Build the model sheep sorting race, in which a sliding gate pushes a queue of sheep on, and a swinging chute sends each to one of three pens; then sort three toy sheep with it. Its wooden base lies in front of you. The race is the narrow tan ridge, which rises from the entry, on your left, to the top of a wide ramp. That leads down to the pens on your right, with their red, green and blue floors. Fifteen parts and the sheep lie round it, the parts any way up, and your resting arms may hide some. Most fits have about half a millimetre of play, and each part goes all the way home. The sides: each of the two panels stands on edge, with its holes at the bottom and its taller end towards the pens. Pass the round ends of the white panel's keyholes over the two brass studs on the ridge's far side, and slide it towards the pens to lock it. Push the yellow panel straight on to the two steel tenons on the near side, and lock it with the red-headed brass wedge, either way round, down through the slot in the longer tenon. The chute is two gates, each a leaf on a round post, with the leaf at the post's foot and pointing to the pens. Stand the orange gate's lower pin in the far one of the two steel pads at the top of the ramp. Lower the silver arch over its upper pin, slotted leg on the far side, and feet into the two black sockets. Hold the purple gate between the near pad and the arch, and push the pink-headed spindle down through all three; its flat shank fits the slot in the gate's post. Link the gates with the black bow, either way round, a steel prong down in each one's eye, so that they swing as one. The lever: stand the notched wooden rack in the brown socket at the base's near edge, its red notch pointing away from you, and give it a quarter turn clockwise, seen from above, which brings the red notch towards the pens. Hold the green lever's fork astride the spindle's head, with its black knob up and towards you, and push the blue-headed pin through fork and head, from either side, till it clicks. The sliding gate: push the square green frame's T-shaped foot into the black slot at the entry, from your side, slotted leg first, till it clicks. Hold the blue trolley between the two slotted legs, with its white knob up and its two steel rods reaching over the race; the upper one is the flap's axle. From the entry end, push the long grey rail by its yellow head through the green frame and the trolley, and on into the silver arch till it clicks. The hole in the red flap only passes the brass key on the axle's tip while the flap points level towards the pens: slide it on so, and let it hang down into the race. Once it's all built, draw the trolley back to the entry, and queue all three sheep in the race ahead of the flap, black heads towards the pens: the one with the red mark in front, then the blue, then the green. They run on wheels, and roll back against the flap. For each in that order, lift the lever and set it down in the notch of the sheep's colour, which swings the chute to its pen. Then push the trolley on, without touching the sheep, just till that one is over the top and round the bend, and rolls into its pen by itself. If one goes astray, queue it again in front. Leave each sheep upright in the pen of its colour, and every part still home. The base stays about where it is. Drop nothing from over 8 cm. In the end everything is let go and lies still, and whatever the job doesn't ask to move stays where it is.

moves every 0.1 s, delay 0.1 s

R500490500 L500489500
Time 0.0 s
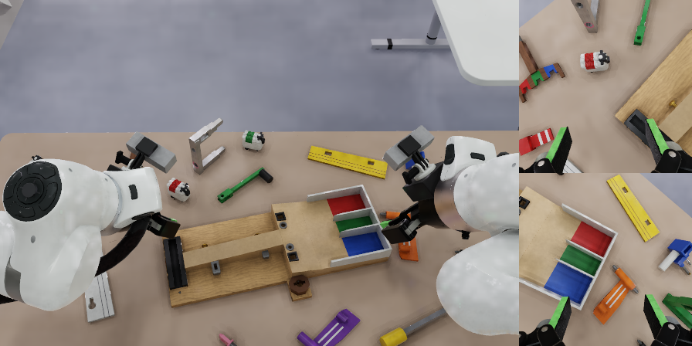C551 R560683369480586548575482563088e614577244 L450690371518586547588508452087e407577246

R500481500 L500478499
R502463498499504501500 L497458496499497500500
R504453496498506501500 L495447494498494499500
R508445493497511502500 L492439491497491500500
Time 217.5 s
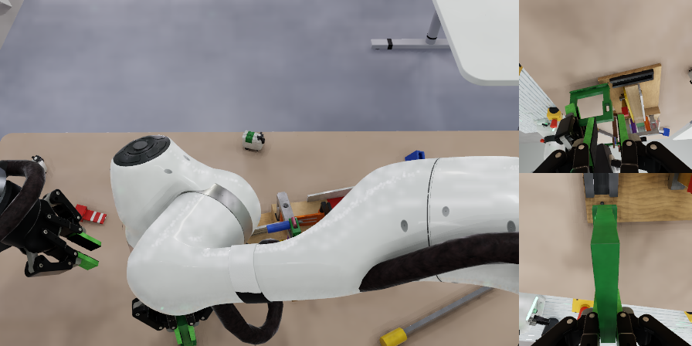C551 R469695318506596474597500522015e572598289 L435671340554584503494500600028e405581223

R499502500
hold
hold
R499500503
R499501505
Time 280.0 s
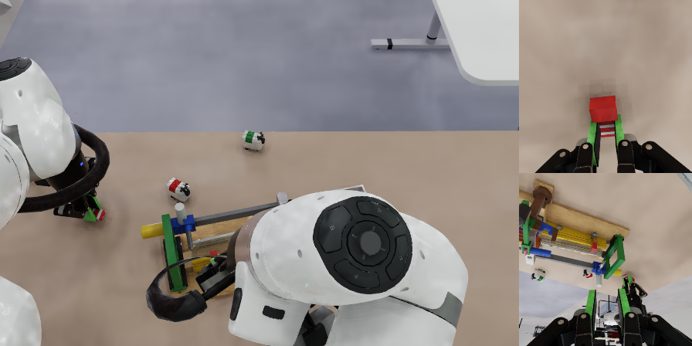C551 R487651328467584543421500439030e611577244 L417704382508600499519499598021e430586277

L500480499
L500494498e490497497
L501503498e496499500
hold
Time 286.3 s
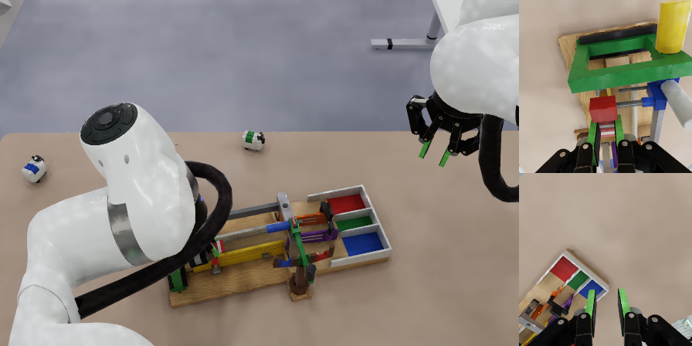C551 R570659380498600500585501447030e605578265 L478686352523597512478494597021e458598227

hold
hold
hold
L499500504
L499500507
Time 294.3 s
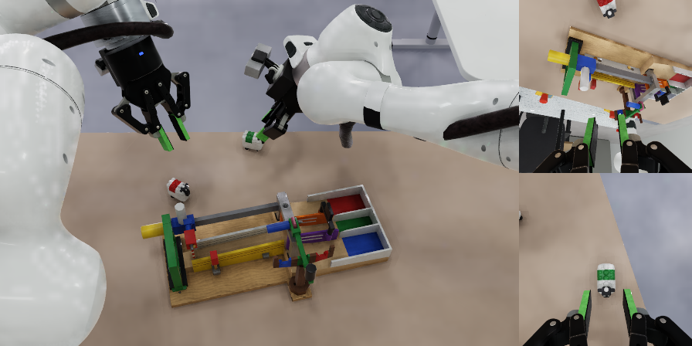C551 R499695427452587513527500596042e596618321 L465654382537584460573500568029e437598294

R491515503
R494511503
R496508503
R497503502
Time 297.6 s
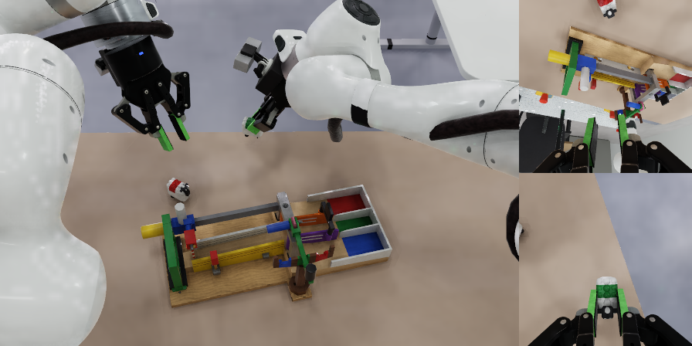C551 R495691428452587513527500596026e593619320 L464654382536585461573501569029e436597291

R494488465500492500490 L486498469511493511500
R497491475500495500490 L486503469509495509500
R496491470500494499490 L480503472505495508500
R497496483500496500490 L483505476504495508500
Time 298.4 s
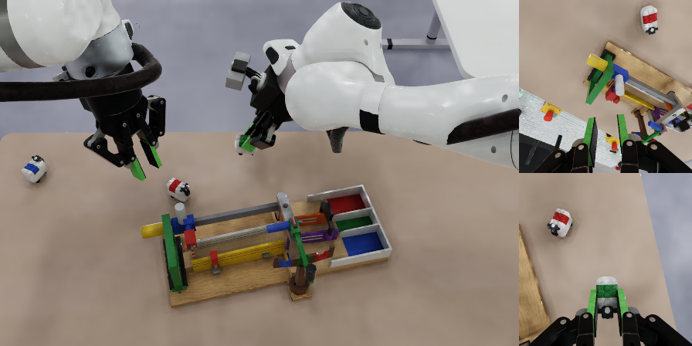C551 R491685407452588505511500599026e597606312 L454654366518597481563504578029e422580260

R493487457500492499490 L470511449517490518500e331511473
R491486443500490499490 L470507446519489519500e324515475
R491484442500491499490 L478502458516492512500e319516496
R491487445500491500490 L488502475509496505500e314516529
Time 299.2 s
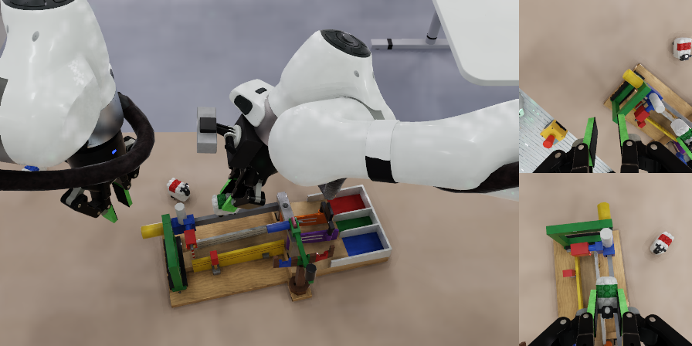C551 R484676366455589493484500599026e599589293 L445657352499600500553501585029e423580235

R497524485499495500490 L500503497e321513574
R497521497 L500503499e321513575
R498515502 L500503499e321513576
R498512500 L500503499e321513576
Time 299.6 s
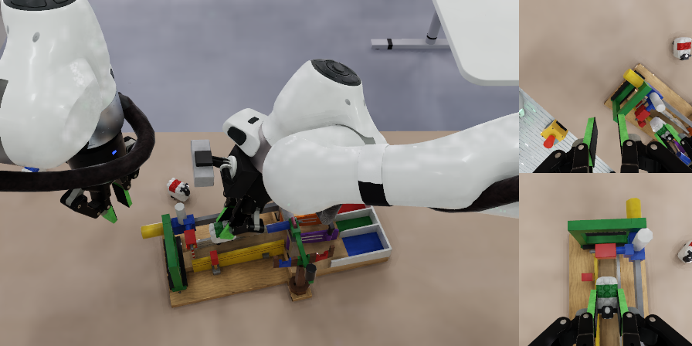C551 R483685360456589489478501598026e598589293 L445657351498600500553501585029e423580234

R498504501 L500503499e321513576
L500503499e321513576
R498499501 L500503499e321513576
L500502500e321513576
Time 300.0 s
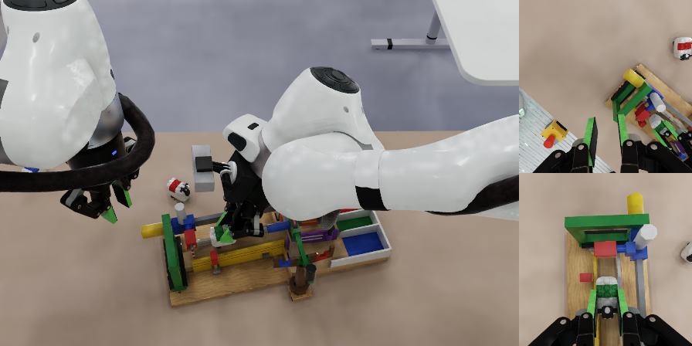C551 R483687360456589490478501598026e598590294 L445657351498600500553501585029e423580234

Le321513576
Le321513576
Le321513576
Le321513576
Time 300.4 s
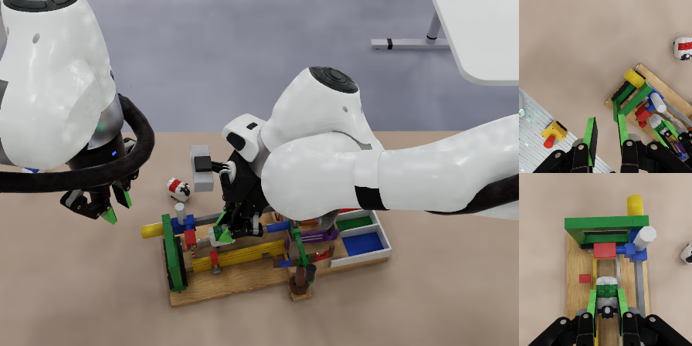C551 R482686360456589490478501598026e598590295 L445657351499600500553501585029e423580234

Le321513575
Le321513575
Le321513575
R500504500
R499508500
R499512500
R499511501
R500508500
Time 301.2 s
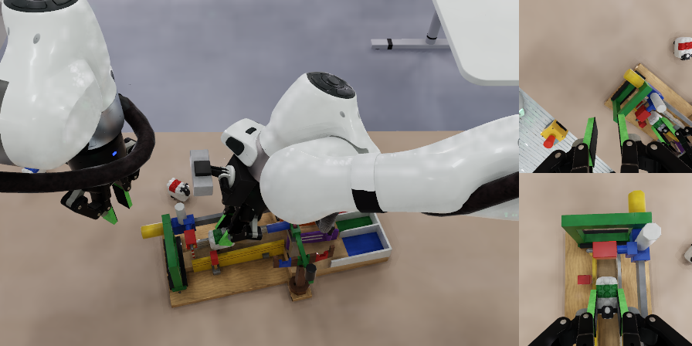C551 R482690360456589489478501598026e597591296 L445657351498600500553501585029e423580235

R500504500
R500504500
R500506500
R500507500
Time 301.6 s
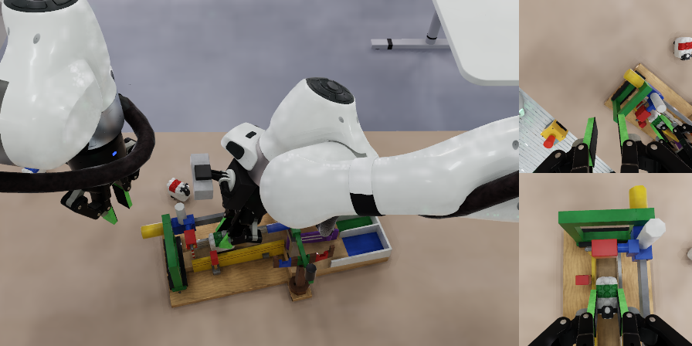C551 R482692360456589489478501598026e597592297 L445657351498600500553501585029e423580235

R500506500
R500504500
R500502500
hold
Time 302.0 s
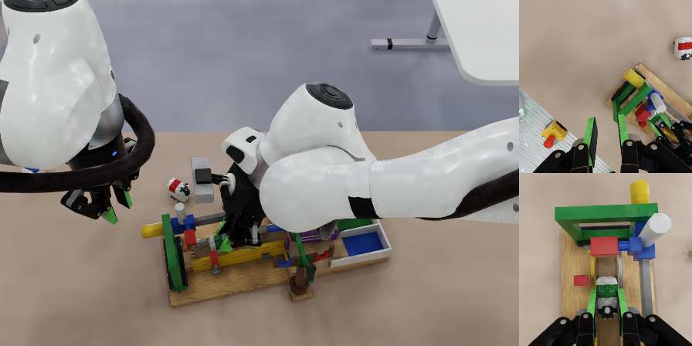C551 R482694360456589489478501598026e597593298 L445657351498600500553501585029e423580235

hold
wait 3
R501499500501500500514
R501498500501500500514
R502498500501500500514 Le513503496
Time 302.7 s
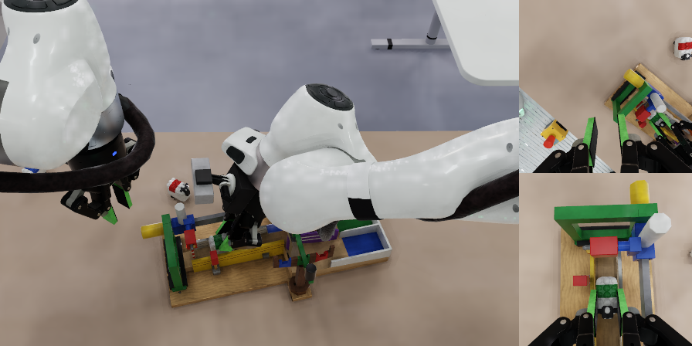C551 R482694360456589490478500598029e597593298 L445657351498600500553501585029e423580234

R502498500500500500508 Le517505495
R504494501 L496502503500493500500
R506488500 L491504507500485500500
R510479501497504499500 L475513522500475499500e516502519
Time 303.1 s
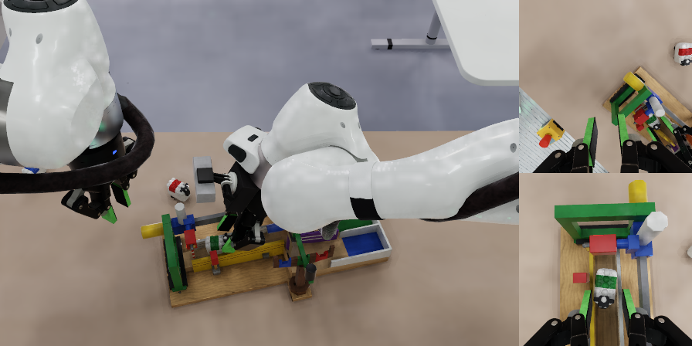C551 R484692361456589491478499598040e597591295 L443658353498600500543501590029e428581237

R513474501495509498500 L462520536501469499500e513500533
R514474502488522496500 L454524543500468499506
R514478502482533494500 L457524544500469500506
R514481504481535493500 L455523545500470500508
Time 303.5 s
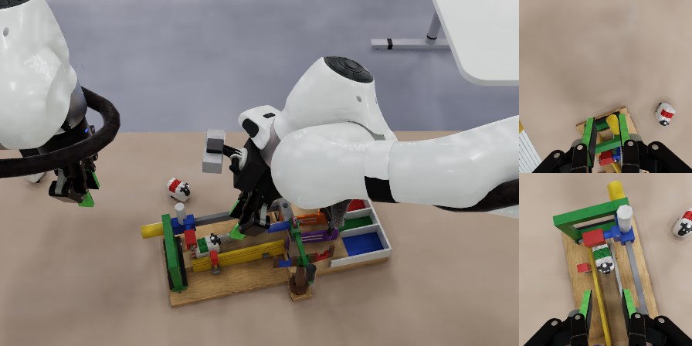C551 R489682362458590489510516598040e598587289 L425668369499600500496500600035e425580251

R513481505481535493500 L454523544500471500500
R514480504482535494500 L454523543500471500506
R514480504482536494500 L455523545500471501500
R514481504482536494500 L454522545500470500506
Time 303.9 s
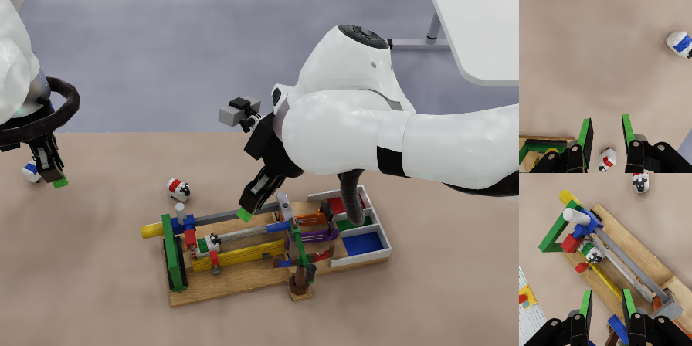C551 R496674364460590487561537570040e598585286 L405678387500600500452500588042e407582270

R513482504481535494500 L454522545500469500500
R513483505481536494500 L454520542500468500500e445529540
R514482504482536494500 L458519540500467501500e456532537
R513482503482536495500 L471511527500474500500
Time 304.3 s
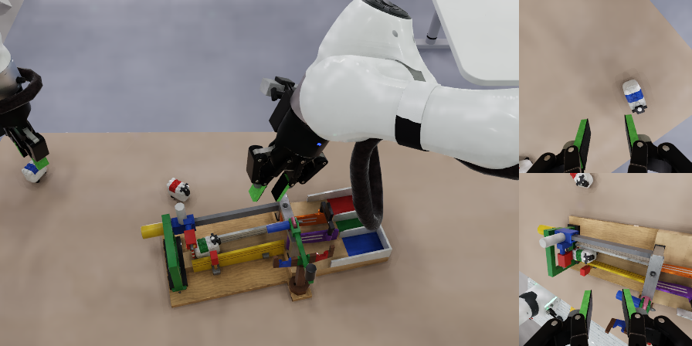C551 R501667366460590484587543523040e599584283 L388687402500600500420500560046e388589285

R513482503481535495500 L484505515499481500500
R513484505481535495500 L497497504500490501500
R512484505481535495500 L498496501
R511485503480535496500 L498499499e508497500
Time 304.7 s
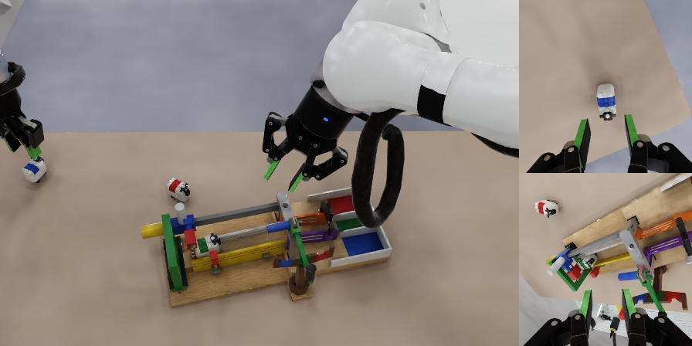C551 R507660369457588482586534463040e600583281 L382690409500600500408500540046e382595292

R511485503480535496500 L498498499e510496500
R510488503480533496500 L501497499
R508489502481531497500 L500497499
R504493500486523498500 L498498499
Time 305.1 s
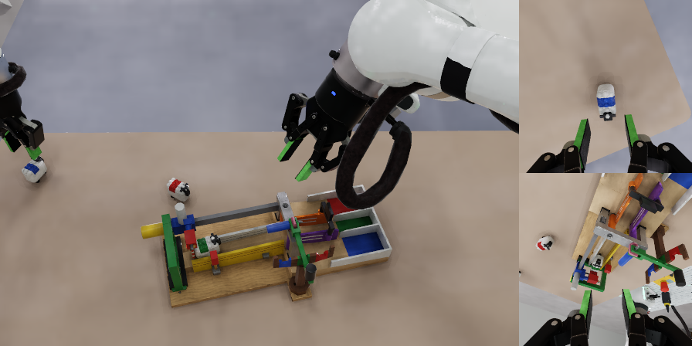C551 R511655371452585480556511418040e601582280 L382690408499600500408499540046e385594292

R502496500490515498500 L499498500
R500499498494507499500 L500498500
L500498500e505498500
L500498500e505498500
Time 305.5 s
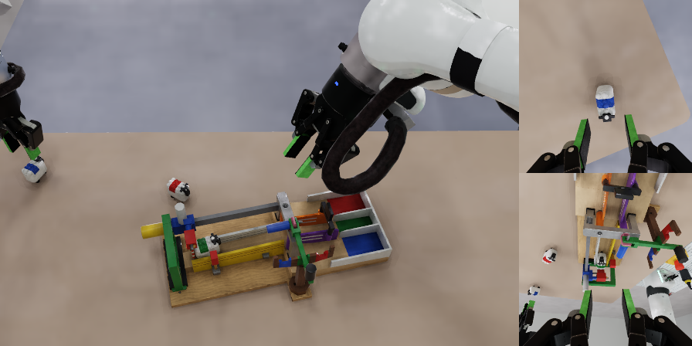C551 R512654371450584479539500408040e602582280 L382690408499600500408499540046e385594292

L500497499
L499497499
L499498499
L499498499
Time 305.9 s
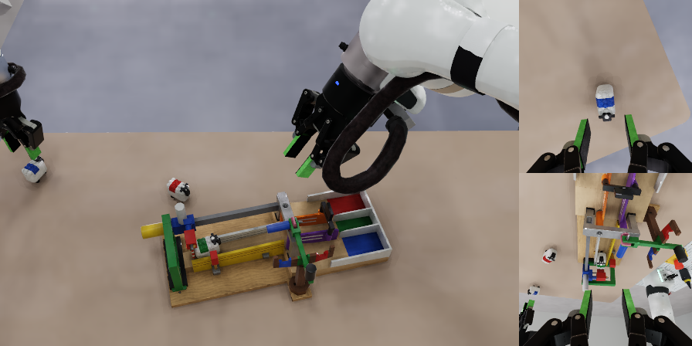C551 R512653371450584478539499408040e602582280 L382690409500600500408500540046e386594292

L500498499
L500498499
L500498499
L500497499
L500497499
L499498499
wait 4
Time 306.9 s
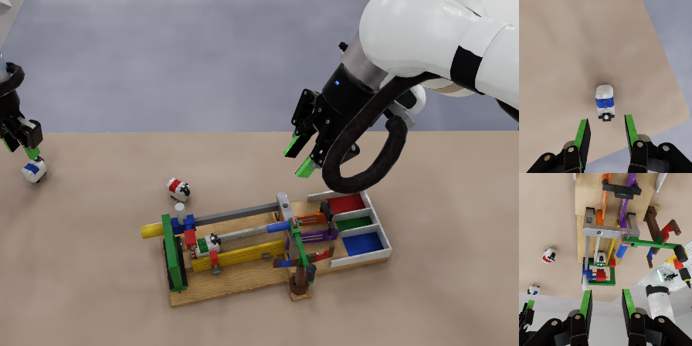C551 R512653371450584478539499408040e602582280 L382690408500600500408500540046e386594292

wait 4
L500505499
L500510497500501500500
L499517497500502500500
L498520497
L498521500
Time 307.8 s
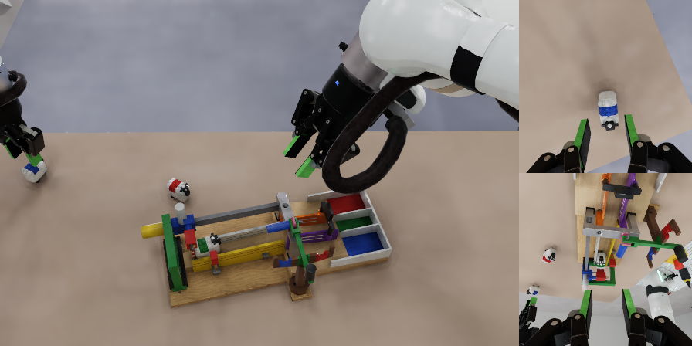C551 R512653371450584478539499408040e602582280 L382694407500600500409500541046e385594292

L499520502
L499515503
L500510502e504502505
L500506502e506500503
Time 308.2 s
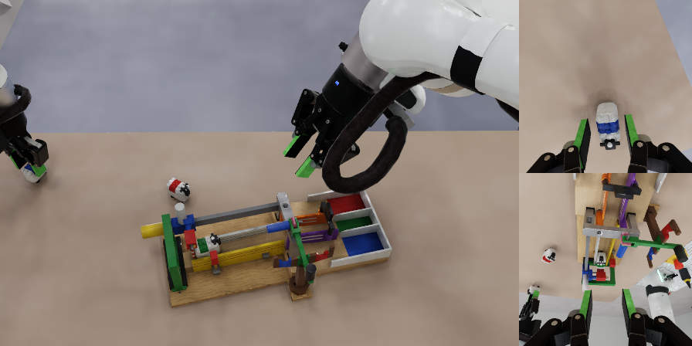C551 R512653371450584478539499408040e602582280 L381702406500600500409500541046e384595293

L501504501
L499502501500501500460
L498501501500501500460
L500500501500500500460
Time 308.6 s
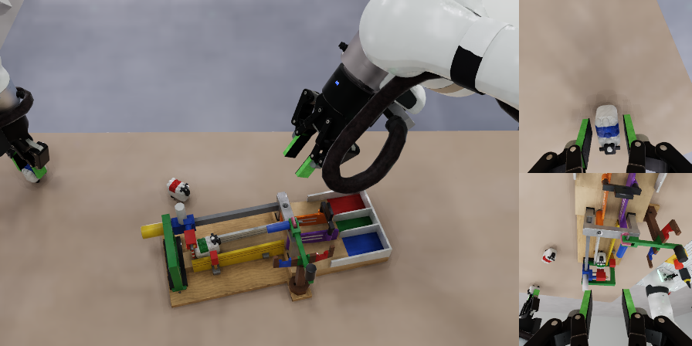C551 R512653371450584478539499408040e602582280 L381703406500600500409500542032e385596294

L501500501500500500468
L501500501500500500474
L500501501500500500474
L500501501500500500474
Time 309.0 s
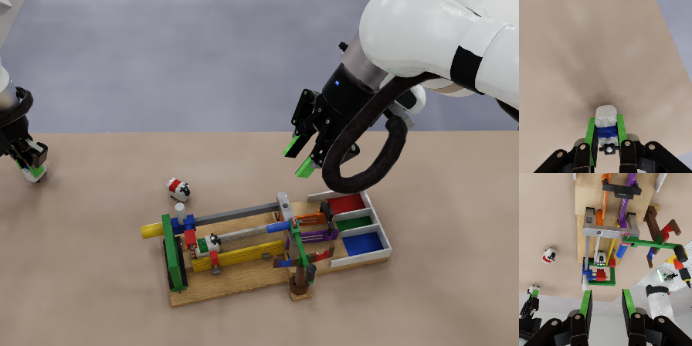C551 R512653371450584478539499408040e602582280 L382703407500600500409500542026e385595294

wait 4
L500493501
L500486501
L500474500
L500467498
L500478498
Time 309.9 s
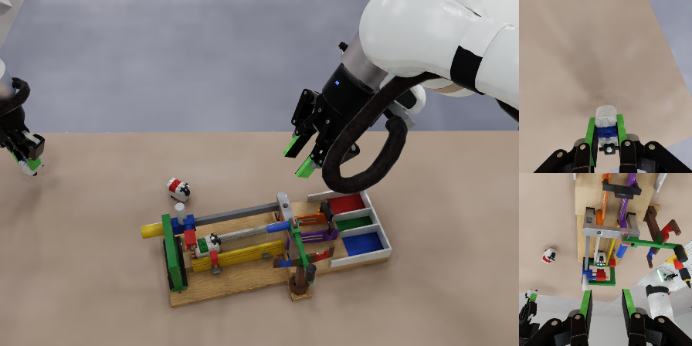C551 R512653371450584478539499408040e602582280 L382696407500600500409500542026e386594293

L500494498
L501504500
hold
L500498500
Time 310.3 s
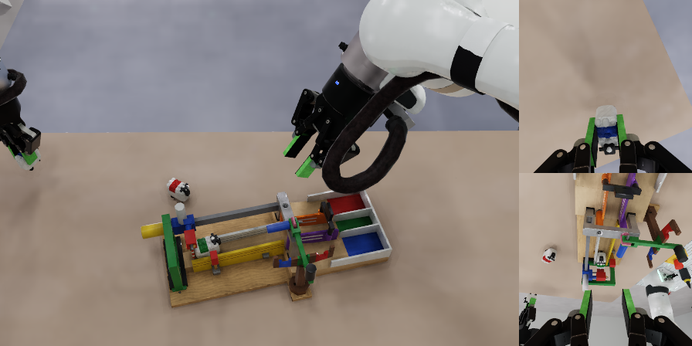C551 R512653371450584478539499408040e602582280 L382693407500600500409500542026e387593292

hold
hold
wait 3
L499483499
L500468500
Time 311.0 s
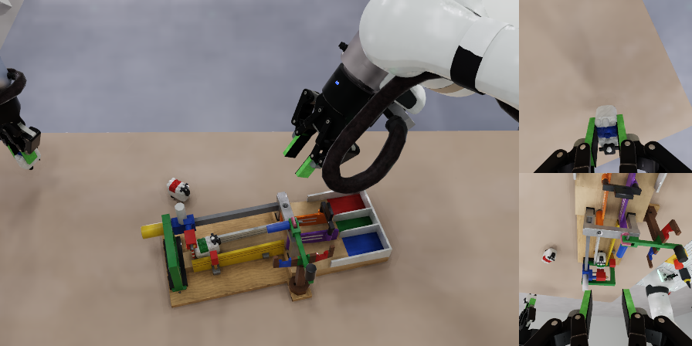C551 R512653371450584478539499408040e602582280 L382691407500600500409500542026e388593291

L500454499
L501455499
L500457500
L500456500
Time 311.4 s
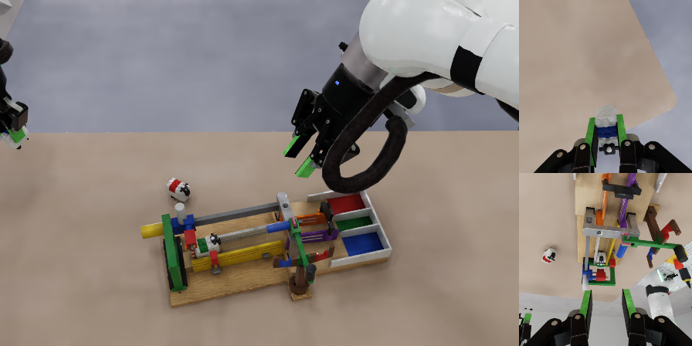C551 R512653371450584478539499408040e602582280 L382674407500600500409500542026e390590288

L500454500
L500454500
L500463501
L501471501
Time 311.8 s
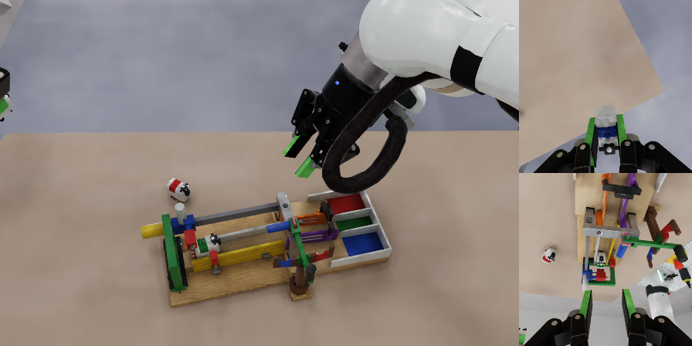C551 R512653371450584478539499408040e602582280 L381653406500600500409500542026e391590287

L501488502
L500497502
L500503502
L500501502
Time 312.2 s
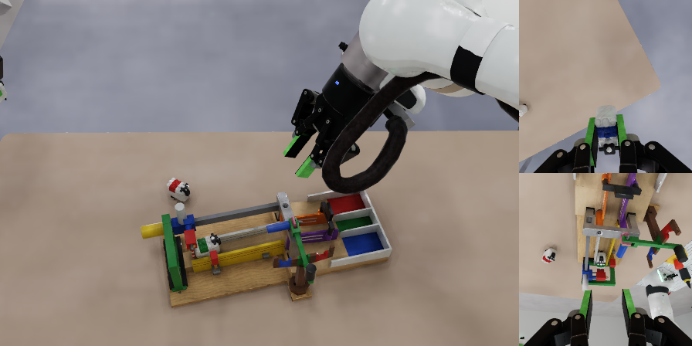C551 R512653371450584478539499408040e602582280 L382650406500600499409501542026e391590288

hold
L500500501e500500500
L502499501e500499499
L507497500501501499490e499498497
L511495500502502498490e499497495
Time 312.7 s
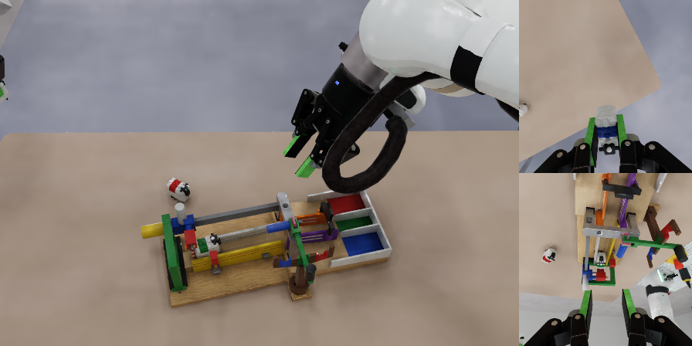C551 R512653371450584478539499408040e602582280 L383650407501600500410501543026e391590288

L514493498502503497490e498496493
L518492497502505497490e499496492
L521490497503505496490e498495491
L523488496503505496490e499495489
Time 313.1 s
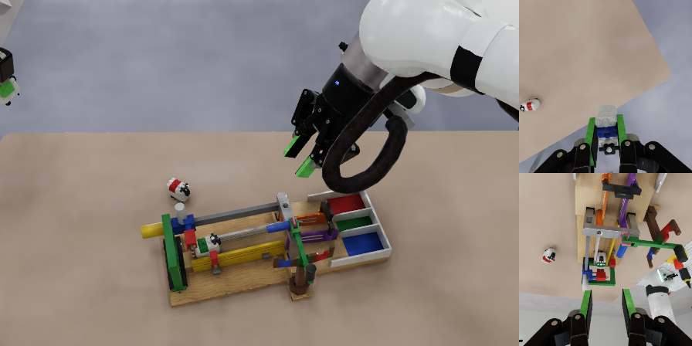C551 R512653371450584478539499408040e602582280 L391645406505600503413503549026e391588285

L526487495503506496490e499494488
L530485494503507497490e500494488
L532484492504508497490e501493486
L533483490504508497490e502492484
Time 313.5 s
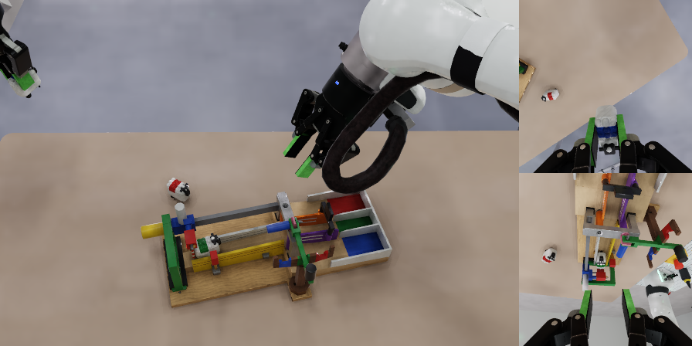C551 R512653371450584478539499408040e602582280 L403639404511599507419505558026e391586280

L535483489504508497490e504492483
L538483488504509498490e505493484
L539484486504509499490e506493483
L540486485504509499490e507493483
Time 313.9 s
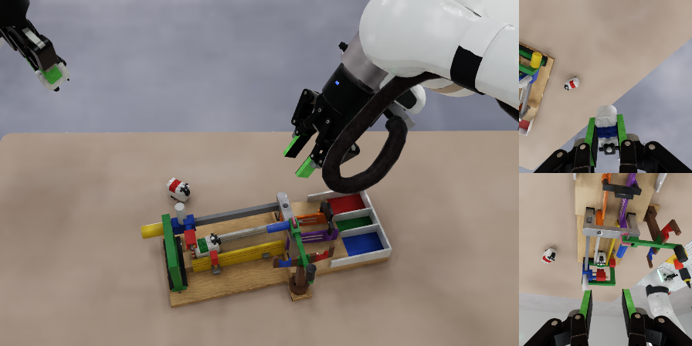C551 R512653371450584478539499408040e602582280 L419631399515598511427503568026e393583274

L541488484504509499490e508493484
L542491483503509500490e510494484
L542494481503509501490e512494486
L542497481502510502490e513495486
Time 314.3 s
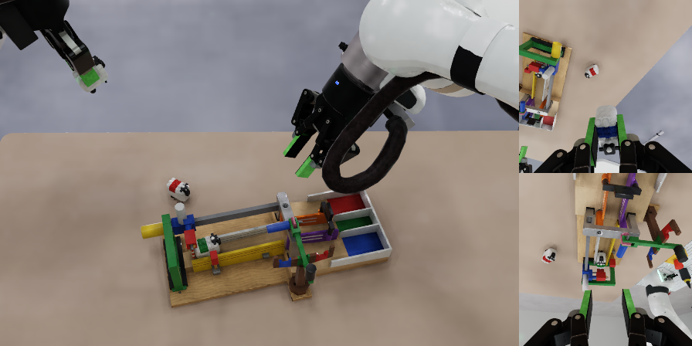C551 R512653371450584478539499408040e602582280 L435627392516598513436500577026e396581269

L541501480502510502490e513495488
L541504480501509502490e513496489
L539508480501509502490e514497489
L537511481500509502490e514497492
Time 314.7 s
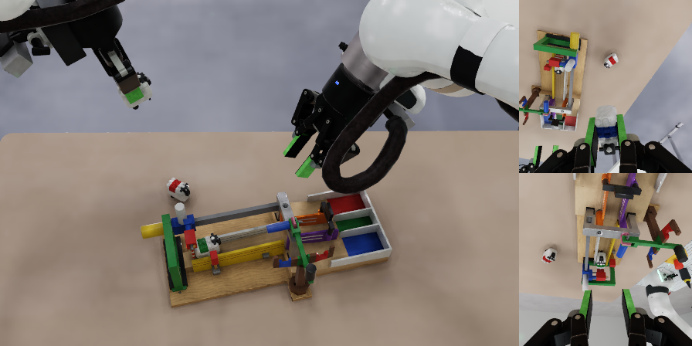C551 R512653371450584478539499408040e602582280 L453628383514598513449497586026e402579264

L535513481500508502490e514498493
L533515481499508503490e513499494
L531517481499508503490e513499495
L529518482499507502490e512499496
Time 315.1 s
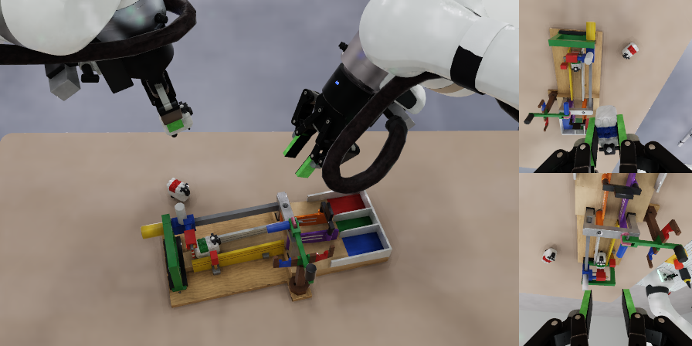C551 R512653371450584478539499408040e602582280 L470636373511599509462496592026e408578261

L526518483499507502490e510500496
L522518484498507502490e510500498
L521517486498506502490e510500499
L518515487498505501490e508500499
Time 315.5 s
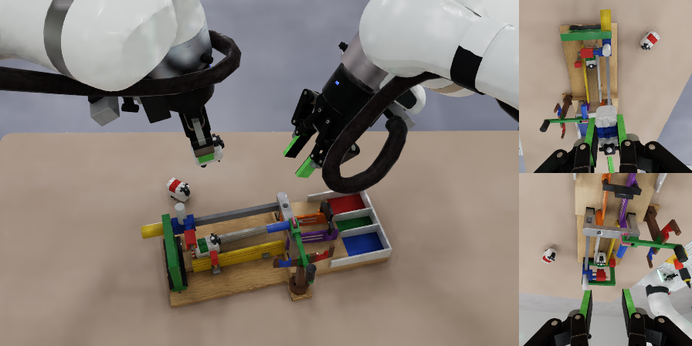C551 R512653371450584478539499408040e602582280 L480644366508600505471497596026e412578260

L515513488499504501490e506500498
L512511490499503501490e505500498
L509509493499503500490e504500499
L507506495e503500500
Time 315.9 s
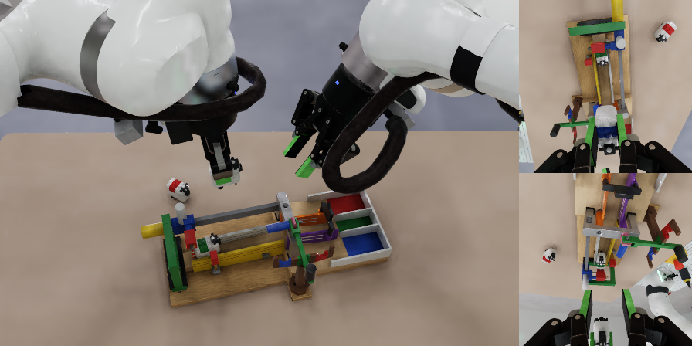C551 R512653371450584478539499408040e602582280 L485649362506600503476498597026e414578260

L503503498e501500500
L502500499e501500500
hold
hold
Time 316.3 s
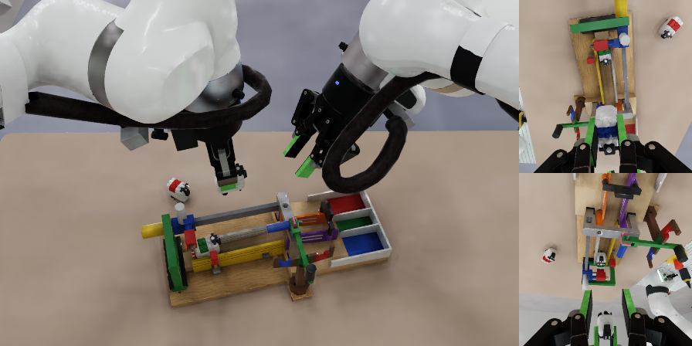C551 R512653371450584478539499408040e602582280 L486650361506600503477499597026e415578260

hold
hold
hold
hold
